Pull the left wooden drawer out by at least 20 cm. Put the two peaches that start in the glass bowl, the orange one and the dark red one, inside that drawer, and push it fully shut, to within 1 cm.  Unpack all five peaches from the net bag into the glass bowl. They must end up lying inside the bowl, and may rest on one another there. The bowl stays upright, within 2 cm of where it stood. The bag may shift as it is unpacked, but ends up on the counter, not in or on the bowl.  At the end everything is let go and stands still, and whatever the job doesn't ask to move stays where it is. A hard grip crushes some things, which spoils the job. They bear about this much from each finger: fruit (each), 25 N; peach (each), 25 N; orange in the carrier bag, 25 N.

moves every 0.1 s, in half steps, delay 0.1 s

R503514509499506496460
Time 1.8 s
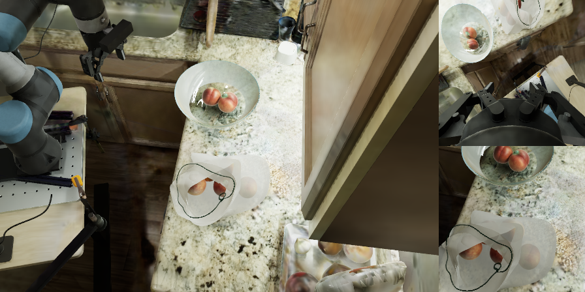C558 R421698433502600501450502413085

R507528519499510492460
R513566544499522484460
R519592561500532477460
R523618579503540472475
R524620581504542469486
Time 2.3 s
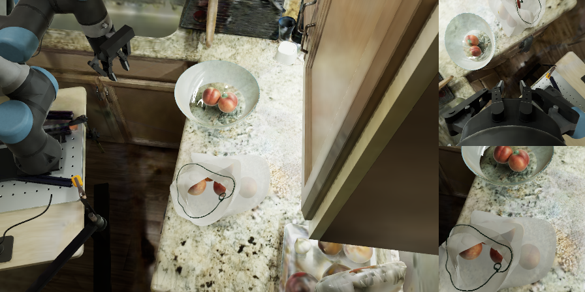C558 R425713442516599499436510424026

R522626583506542468500
R524626583506542468500
R524628583510542469500
R524628583510542469500
R522628583514540468500
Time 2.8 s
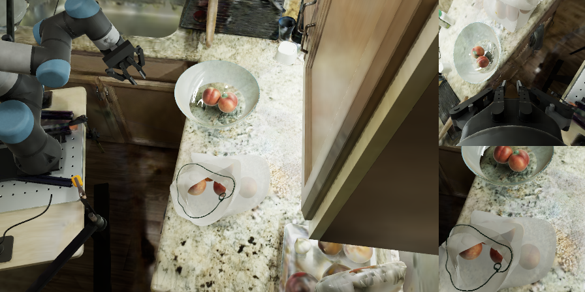C558 R431741461540591496420533450026

R522628581514538468500
R522628581519538468500
R522630581519538468500
R525630578521534469500
R528630575519532470500
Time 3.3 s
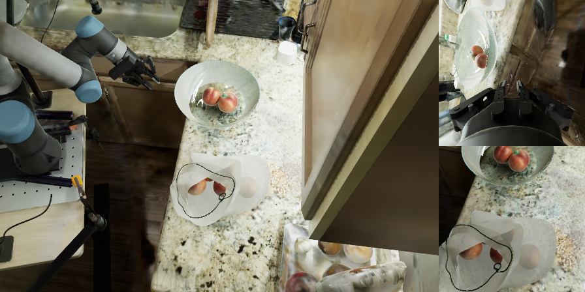C558 R438769480561579493422559481026

R538626567520528472500
R544622561518526473500
R552614546516520478500
R557606535513516483500
R561590517509508490500
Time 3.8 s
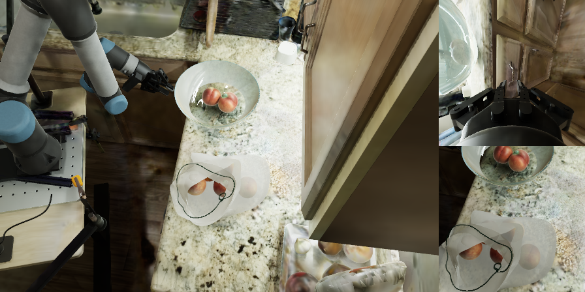C558 R447793492574567491433574502026

R564580508504504494500
R550554498
R535538496
R513516495
R505510496
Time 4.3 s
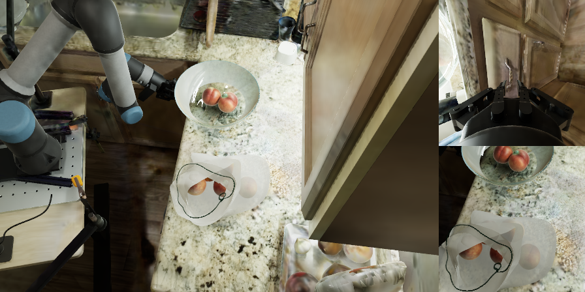C558 R459806494576564491436577507026

R499504498
R499504498
R499504498
R497504497
R499504496
R499502498
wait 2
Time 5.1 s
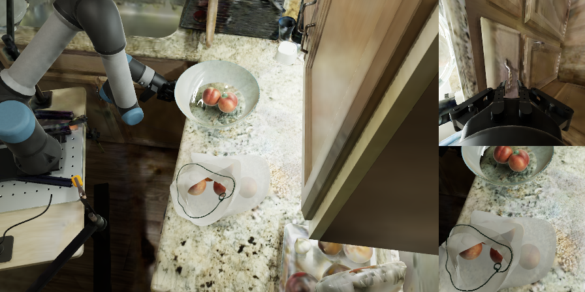C558 R459807493576564491436577507026

hold
R508506499
R518512498
R527518497
R528518497
R526518495
R522516497
R520516497
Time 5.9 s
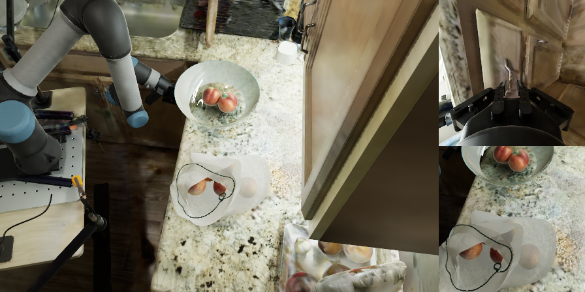C558 R464810493576564491436577507026

R520516497
R518516498
R516514499
R510508499502500499493
R506504498502500499493
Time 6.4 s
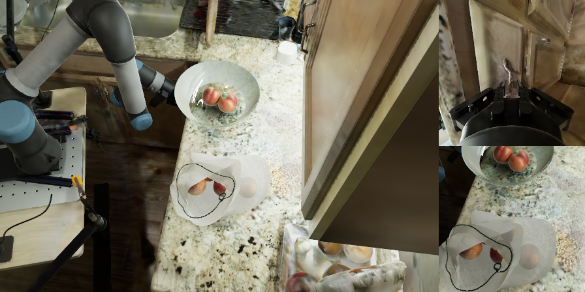C558 R469814492576564491436577507025

R496500499500500500494
R492500501
R484500501
R482498502501502502500
R463498504502500506500
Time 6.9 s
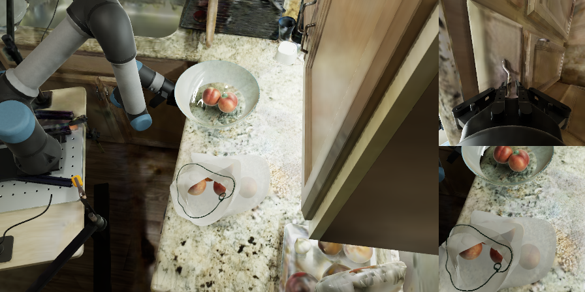C558 R467814492576564491436576507019

R449498507501500508500
R421498510502500512500
R407498513501500515500
R393498514501500516500
R393496514501500516500
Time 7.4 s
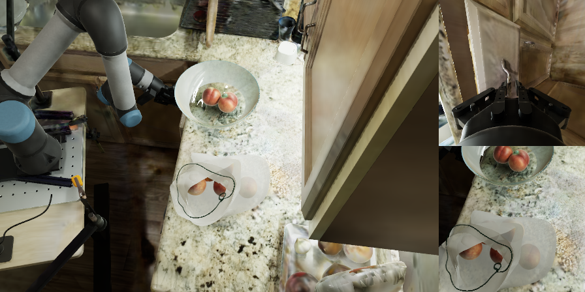C558 R452814494570570491430571508019

R391496514504500518500
R391496514502500518500
R391496516502498518500
R391496516501500516500
R399496514503500516500
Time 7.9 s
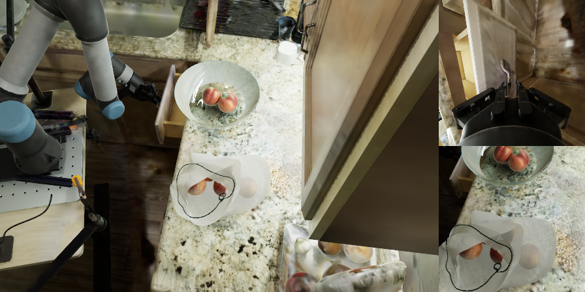C558 R428814497560580492421561509019

R405496514503500514500
R422496512502498512500
R434498510501498510500
R458498506502500506500
R470498506501500504500
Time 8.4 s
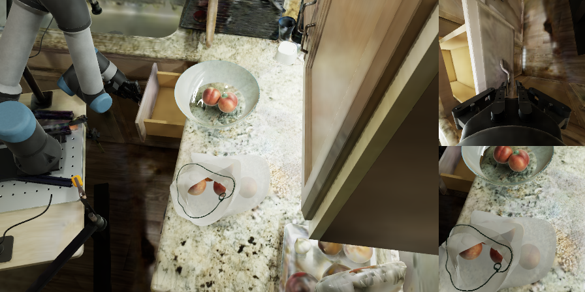C558 R410814499552585493416553510019

R487496505
R492496503
R496496501
R498498501
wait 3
R494486502
R491476503
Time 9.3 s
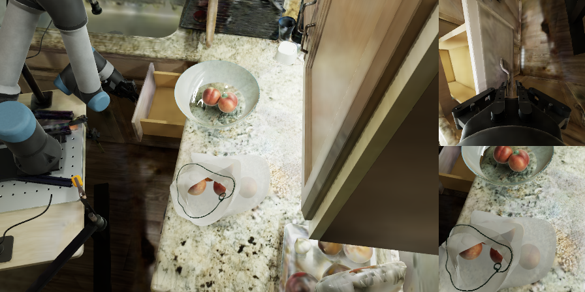C558 R407813500551586493415552510019

R478454503
R468444505
R488406496498494505500
R515380488495490510500
R555362477493484517540
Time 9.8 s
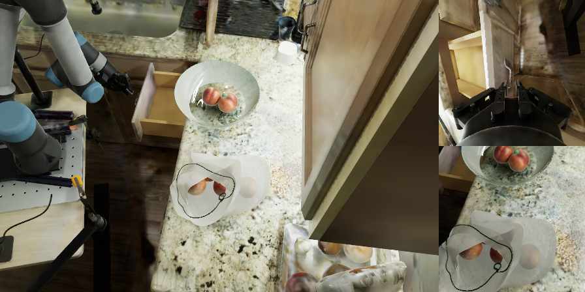C558 R404797499548587494413549506019

R573366473493482517540
R588370467494480519540
R589370469495480516540
R591374469496480518533
R593376468496480518521
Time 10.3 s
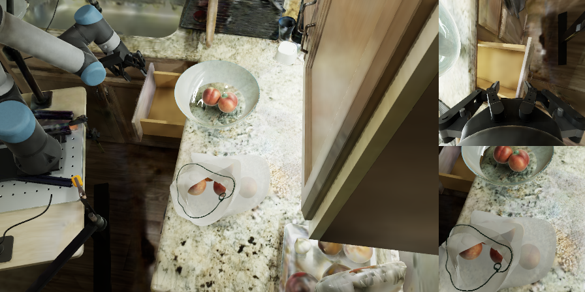C558 R422768493536593496407535490072

R604384464495478521508
R612394462495478521500
R627418456495476521500
R634436452496474520500
R643468449499474522500
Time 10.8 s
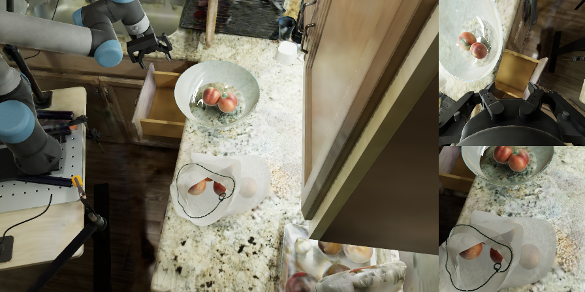C558 R447746484521598497406519472080

R645488448500474523500
R645520448499476522500
R645534448498476520500
R625546453500480517500
R609542460501484515500
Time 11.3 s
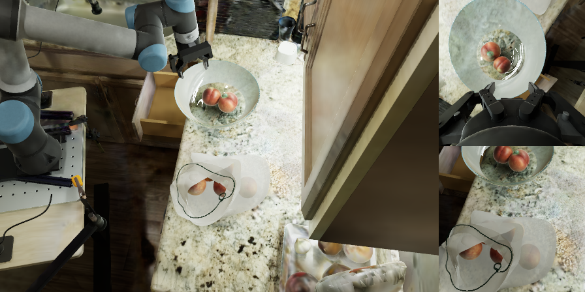C558 R476748474506600499411505456080

R571534473501490510500
R550524480501492508500
R521514488
R513508494
R501504497
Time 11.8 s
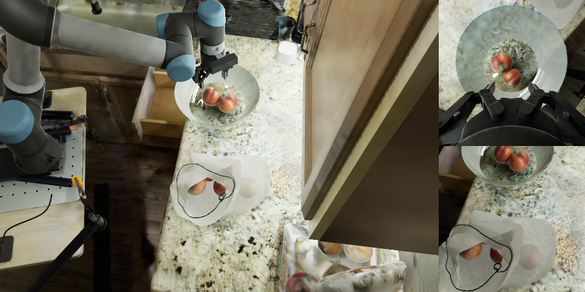C558 R489753469500600500414500449080

R501504497
R501504497
R501504497
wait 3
R500514500
R499528503
R496558506
R492580507
R490580508
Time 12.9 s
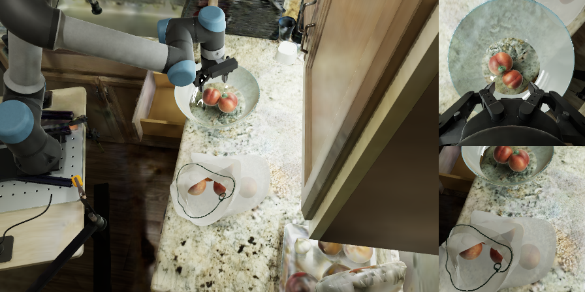C558 R489762469499600500414499449080

R492568507
R496550506
R498544505
R497532503
R497528503
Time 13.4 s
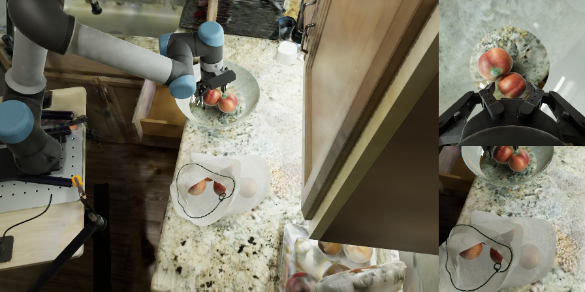C558 R488773470499600500414500449080

R497518503
R497510503
R497502503500500500487
R497500503500500500487
R499498503500500500488
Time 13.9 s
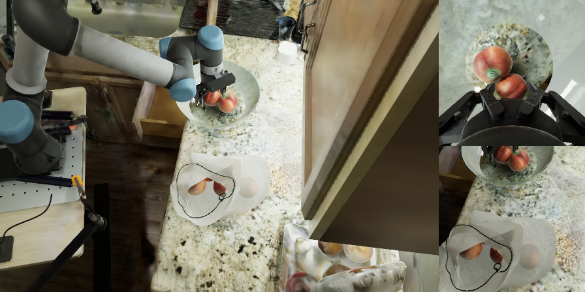C558 R488775470499600500414499449073

hold
hold
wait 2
R499482503
R499466503
R486426515500516494500
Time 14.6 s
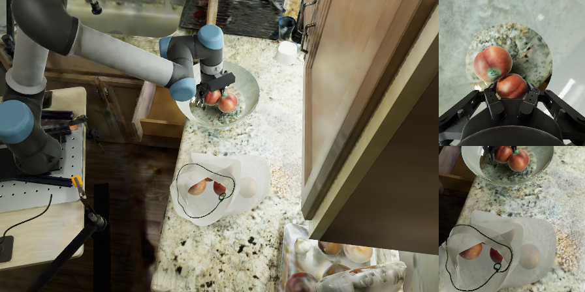C558 R487773470499600500414499449067

R474396530499532485500
R453382554500558477500
R439390568503572472500
R437410568507574470500
R445422561507564472500
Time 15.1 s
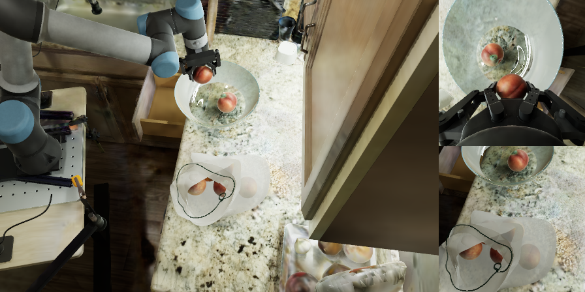C558 R479754480512599499402512483067

R463448540506544481500
R474462528504530486500
R491482510502512493500
R498490505501506496500
R502496499
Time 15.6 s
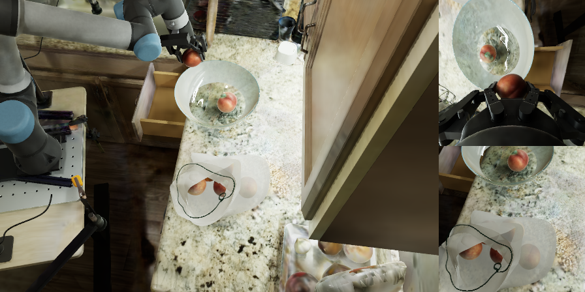C558 R471745488523597497403524511067

R502496499
R502496499
R502496499
R502496499
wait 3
R485498512
R470498523
R434516548
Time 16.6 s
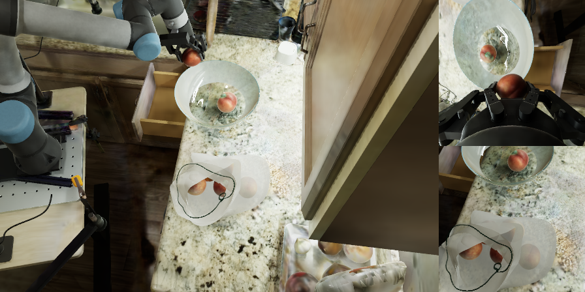C558 R469744489524597497404524512067

R411534567
R399574575
R408598570
R424628556
R436638547
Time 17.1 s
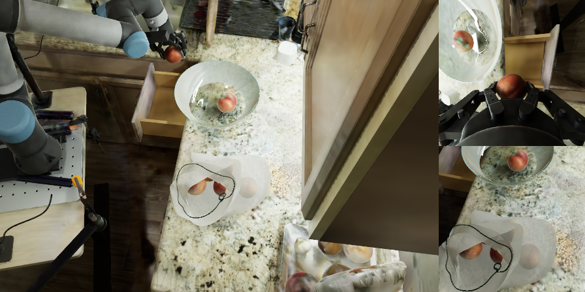C558 R450760504525597497404525512067

R459654533
R471660527
R496664514
R510662505
R522648497
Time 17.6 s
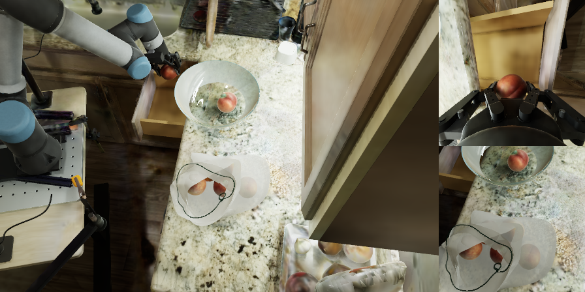C558 R446790510525597497404525512067

R524634496
R520600495
R516576497
R509550497
R508544497
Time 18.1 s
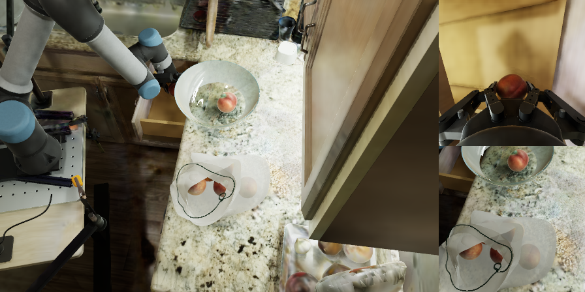C558 R450813509525597497404525512067

R503526497501500502516
R501516497501500502516
R499508498501500502515
R497506499
R497506497
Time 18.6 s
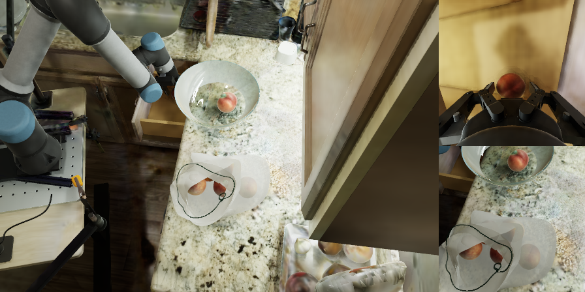C558 R451817509524597497404525512082

R497504497
R499504498
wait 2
R493486498
R489468499
R481422500
R474388505
